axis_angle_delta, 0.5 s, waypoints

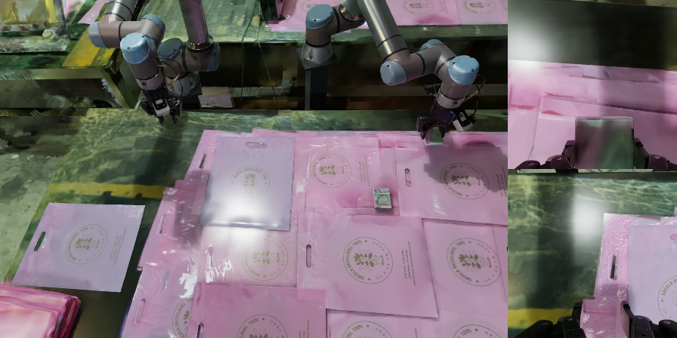R 466 -351 277, 0 0 -100, 32 95 0, 43. L 661 546 106, 1 0 -100, 22 98 0, 61. Camera 1353 -131 1162, -57 2 -82, 20 97 -11

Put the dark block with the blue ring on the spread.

right position: 0.0 0.0 0.0; rotation: -0.46 0.22 0.86 0.1; gripper: 4.3
left position: 7.2 -1.4 -7.8; rotation: -0.10 0.00 -0.99 4.7; gripper: 2.1
